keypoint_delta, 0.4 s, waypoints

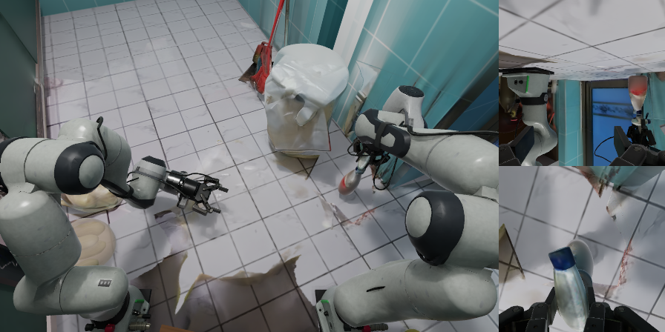R 460 867 599, -1 100 -2, 70 -1 -71, 36. L -71 963 473, 95 20 -25, 26 0 97, 88. Camera 1108, 2 83 55, 100 -2 0

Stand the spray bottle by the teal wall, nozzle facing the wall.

R529493570532499483475500528 L500500500500500495502500504
